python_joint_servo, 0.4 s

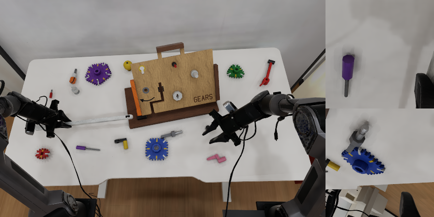R joints 7 117 -51 56 55 1, 254 -125 101, -23 66 -71, -67 -64 -38, 30. L joints 32 120 -66 -23 48 -46, 315 422 68, 4 -34 -94, 100 9 1, 14. Camera 14 -10 873, 41 6 -91, 2 -100 -6
right.servo_j([0.117, 2.045, -0.893, 0.985, 0.958, 0.011])
right.gripper.move(0.030)
left.servo_j([0.556, 2.102, -1.145, -0.406, 0.831, -0.810])
left.gripper.move(0.014)

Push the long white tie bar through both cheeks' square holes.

right.servo_j([-0.014, 2.072, -0.817, 0.894, 0.916, 0.141])
right.gripper.move(0.029)
left.servo_j([0.506, 2.133, -1.111, -0.394, 0.685, -0.957])
left.gripper.move(0.000)
